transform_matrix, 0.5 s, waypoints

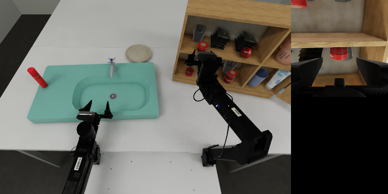R 428 -243 286, 99 -14 -1, 14 99 -1, 74. L 242 275 107, 99 -9 4, 10 99 -8, 88. Camera -193 29 837, 54 1 -84, 1 -100 0
right matrix: -0.008 0.137 0.991 0.428 -0.005 0.991 -0.137 -0.243 -1.000 -0.006 -0.008 0.286; gripper: 0.074
left matrix: 0.030 0.097 0.995 0.242 -0.081 0.992 -0.094 0.275 -0.996 -0.077 0.038 0.107; gripper: 0.088

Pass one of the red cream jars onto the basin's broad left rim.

right matrix: -0.004 0.143 0.990 0.470 -0.004 0.990 -0.143 -0.249 -1.000 -0.005 -0.003 0.285; gripper: 0.035
left matrix: -0.231 0.356 0.906 0.244 0.031 0.933 -0.359 0.198 -0.972 -0.054 -0.227 0.199; gripper: 0.068
